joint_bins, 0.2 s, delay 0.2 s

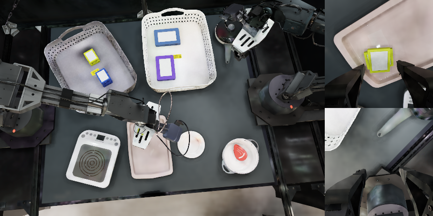R joints -44 -29 44 -1 74 8, 140 -331 142, -1 0 -100, 63 -78 0, 52. L joints -11 27 1 2 64 13, -77 27 41, 0 -1 -100, -92 39 0, 52. Camera -232 -28 833, 28 -1 -96, -8 -100 -1

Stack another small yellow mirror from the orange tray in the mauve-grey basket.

128 128 128 128 128 128 249 128 129 127 127 129 128 251
